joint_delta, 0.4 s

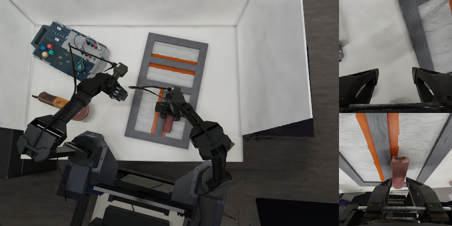R joints 39 26 20 14 59 31, 233 -41 65, -33 2 -94, 1 -100 -2, 38. L joints -14 -3 38 0 56 5, 280 228 154, -2 1 -100, -35 -94 0, 56. Camera 85 -73 1202, 15 3 -99, 22 -98 0

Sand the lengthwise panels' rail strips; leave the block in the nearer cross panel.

R505509511503492499462 L500500500500500500501
